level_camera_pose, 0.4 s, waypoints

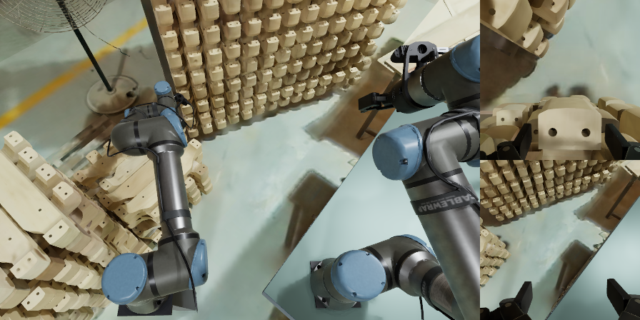R 358 553 467, 0 89 46, 100 -1 3, 87. L -343 1267 948, 6 100 6, 78 0 -62, 83. Camera 961, 0 87 50, 100 -1 0
R589638367500589546600499503087 L414817487506600506578500438083

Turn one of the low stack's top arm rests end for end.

L415822487505600507578500438043
